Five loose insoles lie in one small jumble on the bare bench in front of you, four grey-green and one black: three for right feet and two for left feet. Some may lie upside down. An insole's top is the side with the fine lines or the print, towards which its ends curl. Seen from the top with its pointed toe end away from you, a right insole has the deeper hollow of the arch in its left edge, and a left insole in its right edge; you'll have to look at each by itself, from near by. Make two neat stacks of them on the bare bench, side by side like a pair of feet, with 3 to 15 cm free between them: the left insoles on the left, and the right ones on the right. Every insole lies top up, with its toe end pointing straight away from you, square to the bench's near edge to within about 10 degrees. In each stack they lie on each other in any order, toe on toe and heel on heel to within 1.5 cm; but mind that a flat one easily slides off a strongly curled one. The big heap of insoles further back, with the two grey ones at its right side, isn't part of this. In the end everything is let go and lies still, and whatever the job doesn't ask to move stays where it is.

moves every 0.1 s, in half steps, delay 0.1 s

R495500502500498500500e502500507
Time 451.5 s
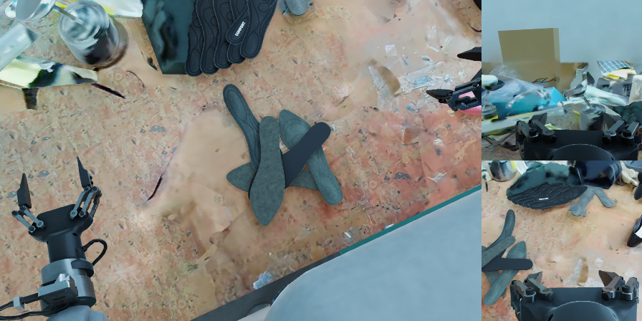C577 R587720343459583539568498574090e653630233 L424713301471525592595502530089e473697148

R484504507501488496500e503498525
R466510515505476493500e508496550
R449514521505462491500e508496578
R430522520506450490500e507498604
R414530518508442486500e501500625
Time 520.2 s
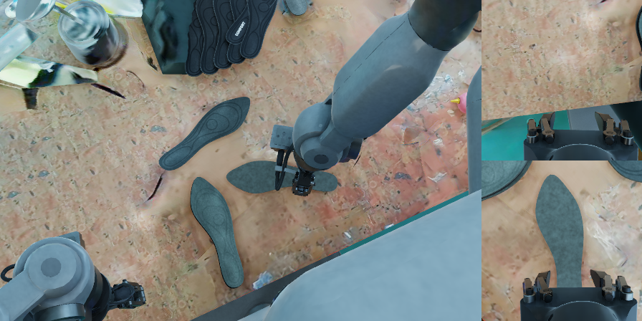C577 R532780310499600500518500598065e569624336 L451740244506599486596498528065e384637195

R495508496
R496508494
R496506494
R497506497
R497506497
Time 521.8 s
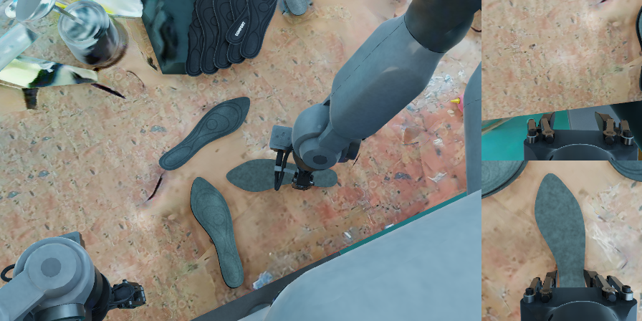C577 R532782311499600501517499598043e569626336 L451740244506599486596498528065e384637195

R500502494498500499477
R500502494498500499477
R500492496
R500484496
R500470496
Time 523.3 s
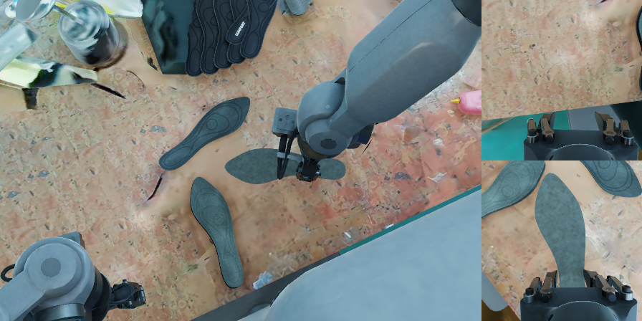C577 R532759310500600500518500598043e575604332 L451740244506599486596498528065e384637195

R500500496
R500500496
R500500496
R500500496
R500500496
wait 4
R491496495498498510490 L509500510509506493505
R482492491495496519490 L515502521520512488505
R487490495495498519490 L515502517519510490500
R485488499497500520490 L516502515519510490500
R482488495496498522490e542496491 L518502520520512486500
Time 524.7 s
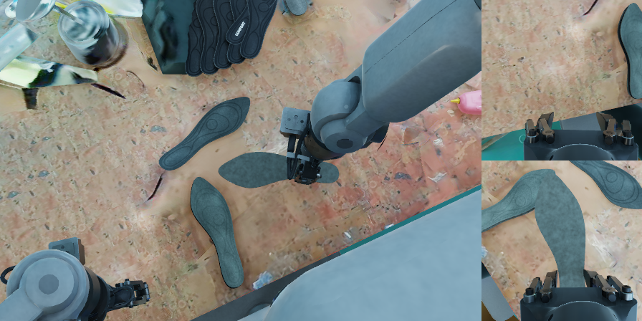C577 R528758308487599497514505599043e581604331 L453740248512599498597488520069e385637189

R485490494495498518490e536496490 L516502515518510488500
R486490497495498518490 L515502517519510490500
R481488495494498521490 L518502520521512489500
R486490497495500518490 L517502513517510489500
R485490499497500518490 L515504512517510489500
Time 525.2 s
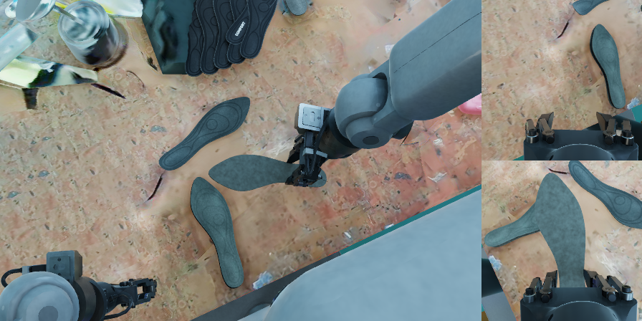C577 R523755306470595491510512599043e591604329 L457740253523596515597476506069e387636179

R482488497496498522490 L514504518520512488500
R488492498495498518490 L511506515517510489500
R487492501495498518490 L511506515517510489500
R481490499496498522490 L514506518520510488500
R487494499495500518490 L509506514517508489500
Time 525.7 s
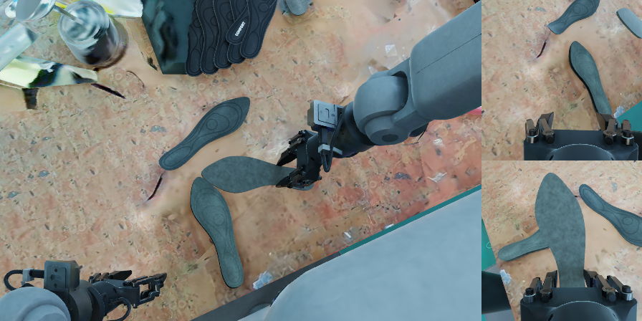C577 R517752304454588486504518598043e599607327 L462740259535589528594466490069e389635174

R491494496495500518490 L509506514517510489500
R484492496494498521490 L512506518520512488500
R489496496495498518490 L509508514517510489500
R488496498495498518490 L509508514517508489500
R483492494494498521490 L514506520521510489500
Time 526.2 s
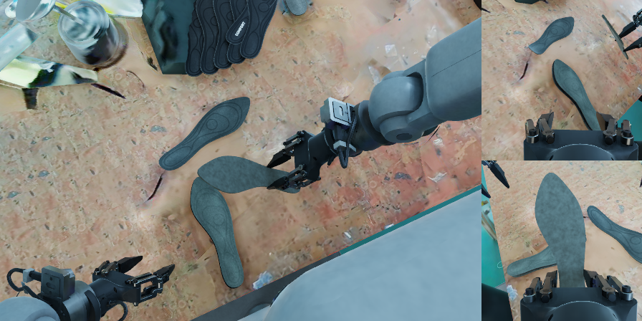C577 R513749302439577481498523597043e605611325 L466740264548579539588460474069e389634173

R485494499495498518490 L511508515519510490500
R486494497495498518490 L509510514517510489500
R482492497497498520490 L512508520520512488500
R486496497495498518490 L509508516516510491500
R487496495495498518490 L509510514516510491500
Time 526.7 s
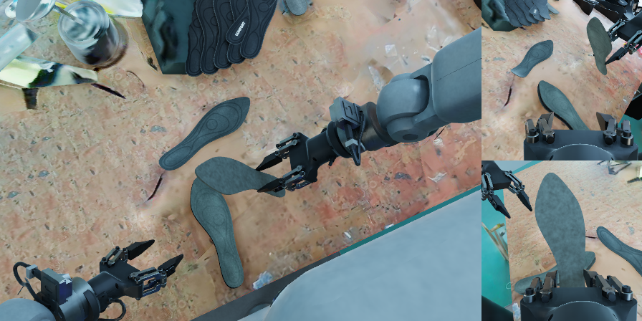C577 R507746300427564476491526596043e608618325 L470740269560565548580457458069e388637177

R482494495494496521490 L514508518521512489500
R487496495495496518490 L509510516519510490500
R486498497495498518490 L509510516517510489500
R483492494494498521490 L512508518520512488500
R487498495495498518490e518546492 L509510516518512492500
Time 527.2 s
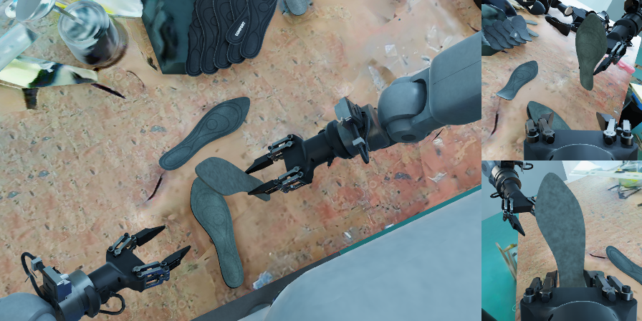C577 R502743298417548471483528594043e609625326 L474740274571548552570459442069e386641185

R485498494495498518490e521550489 L509512516518510492500
R482494495495498519490 L512510520519512490500
R487496495495498518490 L511510517516512491500
R487498495496498516490e512546490 L506508517518510492500
R487498495496498516490e518550486 L507508516516508491500
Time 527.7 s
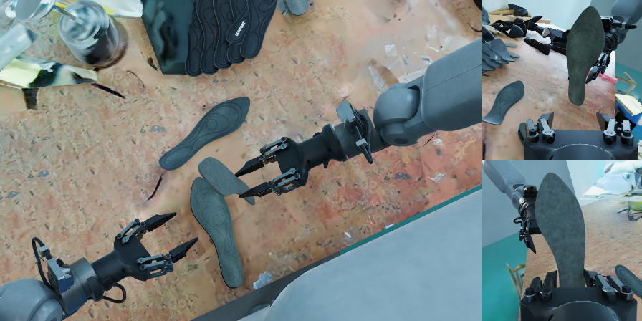C577 R498740296411532467476529593043e610636325 L477741279580532551560464428069e386648195

R488498498496500516490 L507510516514508492500
R491500496496498511490 L505508515513506494500
R491500495496498509490e509536488 L504506512513506494500
R490498498498498510490e515540482 L505506510511506494500
R494500500498500510490 L504506512510506495500e509530505
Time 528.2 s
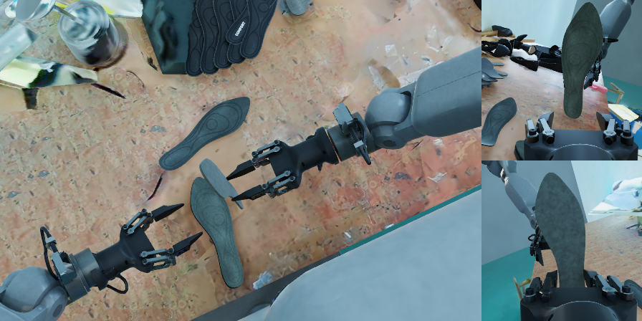C577 R494739294409520464470528591043e611645323 L480742282585520548552470420069e387654203

R494500500498500510490 L503506510508506497500e509530499
R493500497497498507490 L503504510508504497500
R493500497498498506490e515534482 L502502511508502495500
R494500500498500506490e525534475 L502504507506502496500
R499502504498502506490 L502506505505502498500e509524493
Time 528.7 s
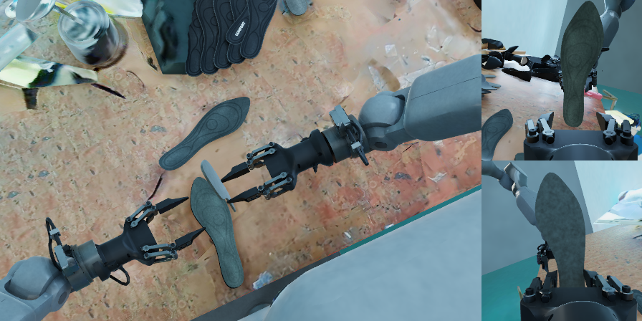C577 R492737293408512462466528590043e612652321 L481742284588512546547474416069e389660205

R499504502498500506490 L502502507505504498500e511526489
R496500500e510526485 L502502507506502496500
R494500500500500506490e514530480 L501502509508502497500
R497498501499500508490 L504504506505504498500
R498502499 L503504510505504498500e513526494
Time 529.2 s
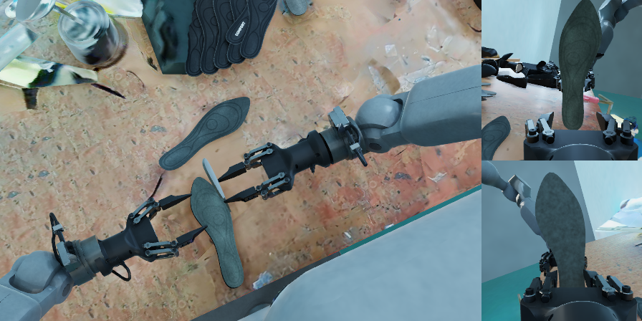C577 R491736293408506461464527590043e615658317 L483742286590507543544478413069e391666205

R494500500498500506490 L503502510508502497500e515530489
R494498500498500506490e510532480 L501504509506502496500
R494502498498498506490e515536473 L502504505506504496500
R497502503 L499502508
R501506503 L499504504e508516484
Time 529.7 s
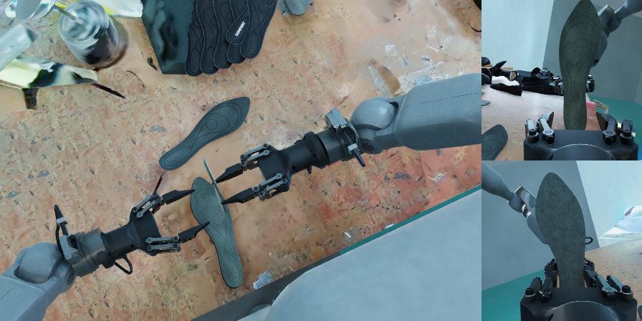C577 R489736293408501460462526589043e616663315 L484742287591502541540481410069e393671206

Le507514481
hold
L496502499
L497504497
L499504497
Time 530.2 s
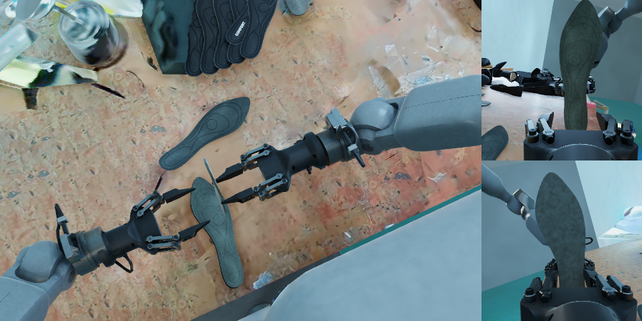C577 R489736293408501461462526589043e616664314 L484742288591502541540481410069e394673204

hold
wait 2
L510502506
L519502512
L527500513
Re514518480 L528500511e514524491
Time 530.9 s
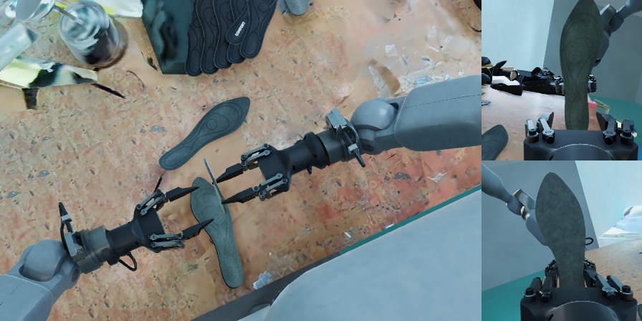C577 R489736293408501461462526589043e616664314 L486743289591502541541481411069e395674205

Re518520475 L530498511e518528486
L529496513
L519496512
L513498505498500499500
Re511514483 L511500504e510514491
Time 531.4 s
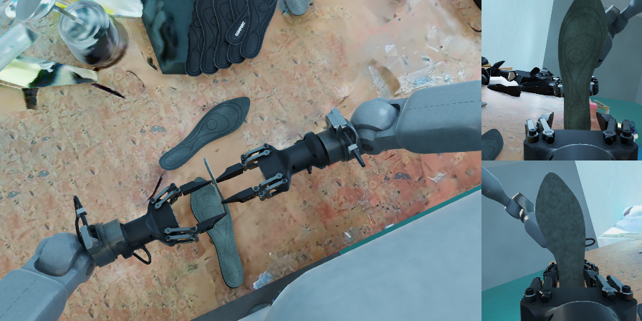C577 R489736293408501461462526589043e618666311 L492743292591502541540481411069e398678204

Re511514483 L509498504499500497460e511514489
L506496502499500497460
L499500502500500500462
L499500504500498500480
L499500504500498500481
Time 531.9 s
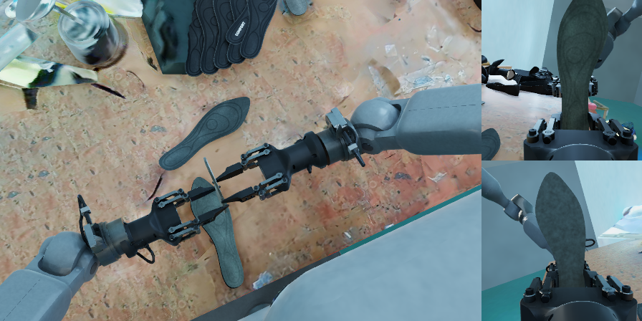C577 R489736293408501461462526589043e620668309 L493743292591502540540480411041e399680203

L497500503500500500481
R498500499499500502523 L497500503
R498500499499500502523 L497500503
R497500501500500500519 L496498505
R499500504500502500505 L499498504
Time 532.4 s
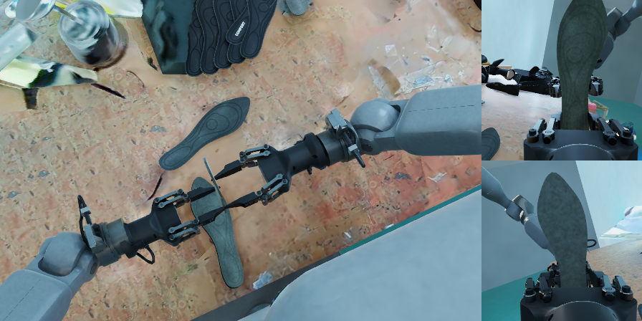C577 R490736292408500460462527589062e619668309 L493743292591502540540479411041e399680203

R499498504
hold
hold
R510500508 L488498498
R521500512 L478498491
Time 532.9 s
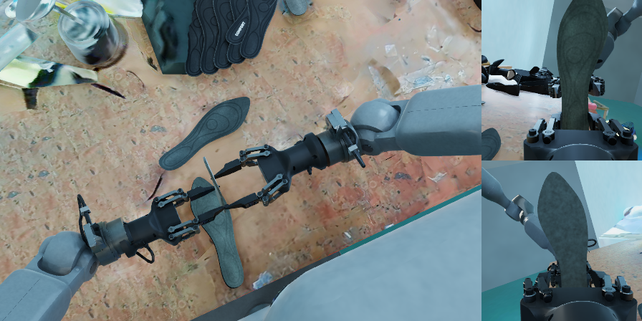C577 R490736292408500461462527589064e620668309 L493743292591502540540480411041e399680203

R517502511 L481500495
R512508520508498490500 L486504492492492505490e496492466
R510512523513496483500e521482491 L485506488482486508490e491480451
R509506531515498484500e523480492 L486506480480486507490
R507506531515498484500 L493504480480486507490
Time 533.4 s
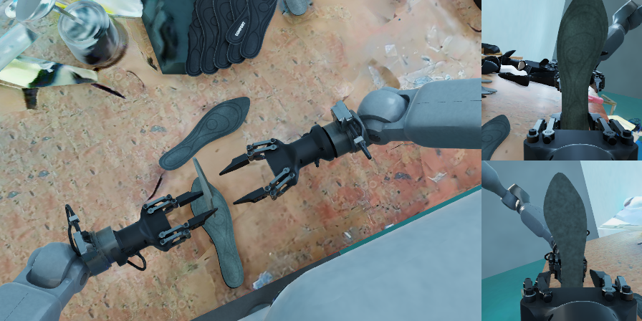C577 R493738296409510459462525589064e623665308 L488745290588510546547474416041e397676196

R508512529515496482500 L493506478480486507490
R502506533515496484500 L495506474480488507490
R503508531515498482500 L497506475480486507490
R501508530515496482500 L494506476480484507490
R502506529515496484500 L497508473481488505490
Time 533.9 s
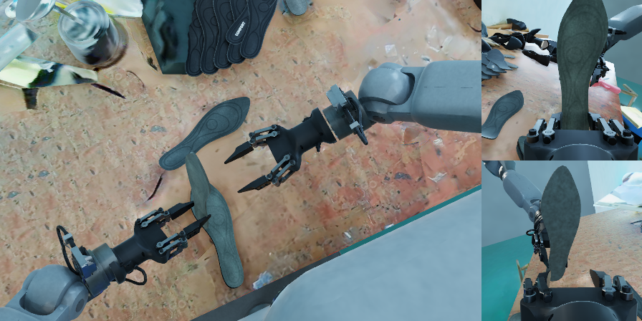C577 R496742301414530458463520590064e625659308 L484748286579526555561465429041e394668188

R499508532515496484500 L496508477478488507490
R499510532515496482500 L496508477478486507490
R497508531515496484500 L498506478480486507490
R496506528515496484500 L499510474480486507490
R497508529515496482500 L499508476480486507490
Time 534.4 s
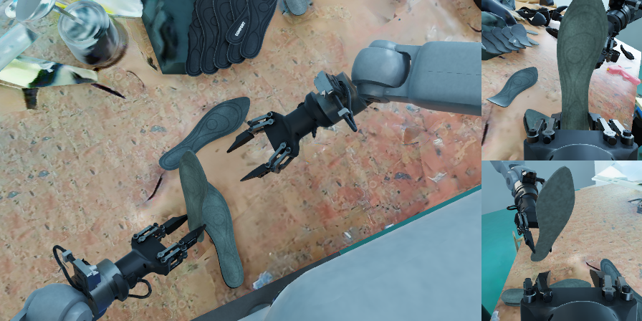C577 R497747308422548459462516591064e624656310 L481751282569542559572458445041e392662183

R494506528515496484500 L500508477480486507490
R494508528515496484500 L500508478480486507490
R494510528515496482500 L499510476478486507490
R494508526515494484500 L499510476479486505490
R493508525515494484500 L500508477481486505490
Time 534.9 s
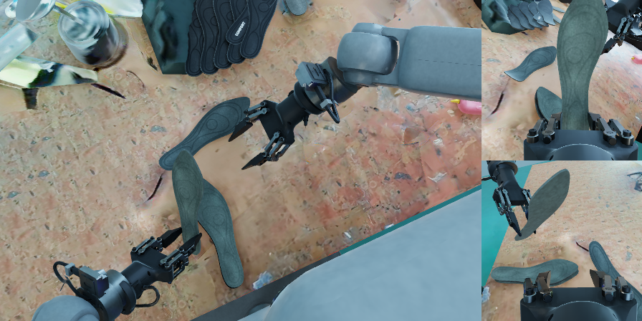C577 R497750314433565464461511591064e622654313 L479754277557559558582456464041e391658180

R494512526515494482500 L499510476479486509490
R491510522515494484500 L500510477480488507490
R491510522513496483500 L500508478481486505490
R493512525514496482500 L497510480478484507490
R491510524515494484500 L501508481480486507490
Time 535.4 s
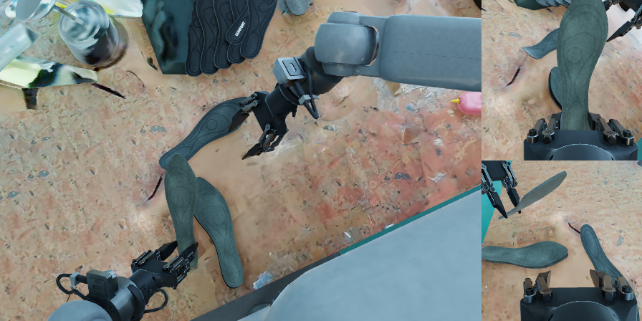C577 R498754320447579470459507591064e616653318 L476758272544573553589458485041e391657179

R491510522515494484500 L503508482482488508490e508518497
R493512523514494482500 L500510478480486507490e510522497
R491510522513494483500e456484530 L501510481481486505490
R490512526515494484500e454480531 L500510483480486507490
R495514530516494480500 L499510480480486507490
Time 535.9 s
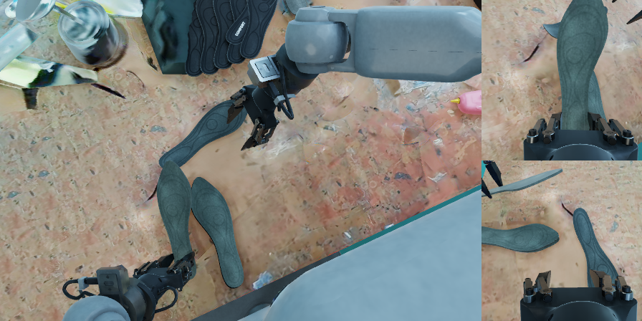C577 R497758326461589478456503590064e608652324 L474762267531585543593464504041e393661180

R494512528515494482500 L500508483481486505490
R491510524513494483500 L498510482480486507490
R493514525514496482500 L500512483479486509490
R490514526515496482500e438474528 L499510485482486508490
R491512522513494483500e436468527 L499508487484488507490
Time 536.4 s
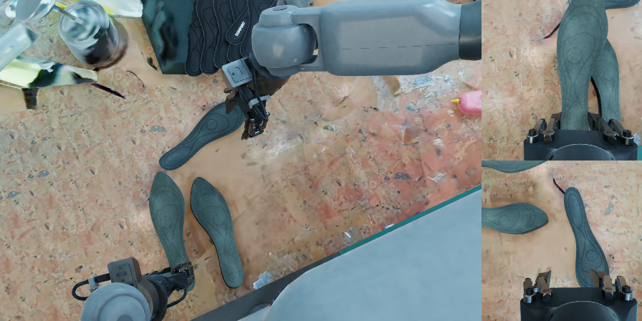C577 R497762332477597488453500588064e596649329 L473766262519594529594474523041e395669184

R494510526513494483500 L496508488484488507490
R493508525512496485500 L497510490484488507490
R494508517511496487500 L497508492487490506490
R495508518509496488500e435450518 L497508492490490505490
R498506523511494489500 L497508492490490505490
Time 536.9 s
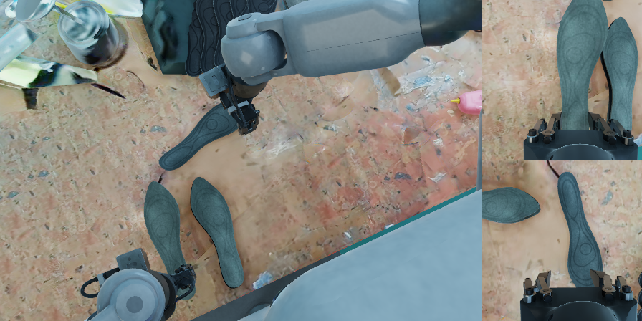C577 R496765336490599496450499587064e582643334 L472768258510598517592484536041e398675188

R495504524510496491500 L498508493490492505490
R496504516508498490500e440458507 L498506495490494503490
R495504518508498490500e440458505 L497506497492494503490
R495502518507496492500 L495506496492494503490
R494500515507496494500 L500504496495494502490
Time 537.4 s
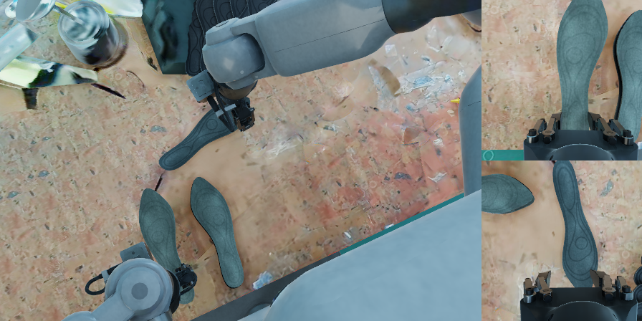C577 R496767339498600502448498585064e569634336 L471770256506599509590491543041e399679191

R498502512506498496500e460472499 L496502499495496502490
R497502514506498496500e456468498 L500504496495496502490
R498500516507498494500 L499504497495496502490e496500522
R496500516507498494500 L500504496495496502490e494498526
R498502512507498494500e455476494 L497504497494496504490
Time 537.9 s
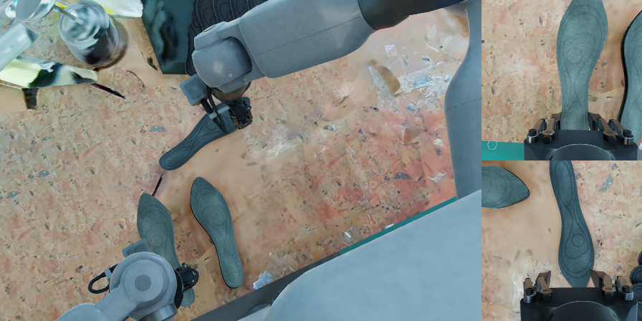C577 R496768341503600506446497584064e560629336 L471771255504600504588495547041e400681194

R498504512505498493500e447470493 L498506493492496503490
R496500516507496494500 L500506496493496502490
R494500517506498496500 L498504495495494502490
R498502512506498496500e457480490 L497504497495494502490e492492527
R499504513505498493500e449476487 L500504496495496502490e492490533
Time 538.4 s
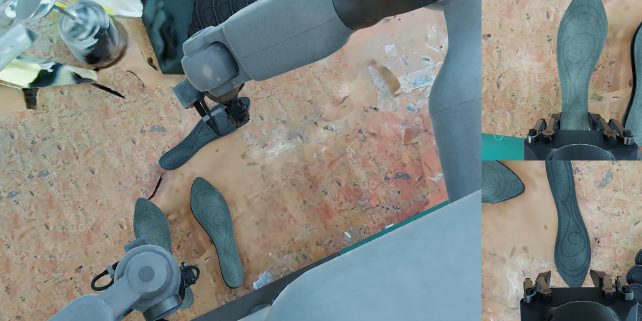C577 R496769343507599509445496584064e551626335 L470772253501600498586500551041e400682198

R499500513505498493500 L496502499
R494498510
R498498506
R500498504
hold
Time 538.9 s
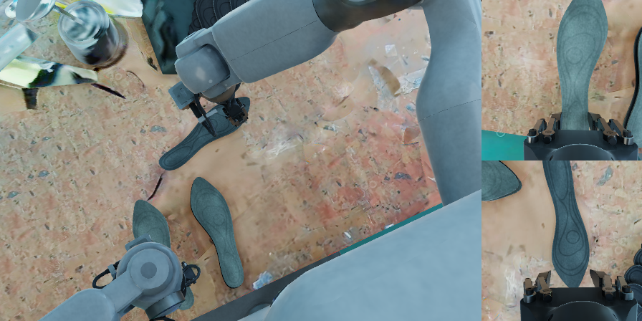C577 R495769344510599511445497583064e545623333 L470773253500600497586502552041e400681201

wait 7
L501520503
L503540503
L503542499
L503532497
L503522499e499498519
L503516499e496494522
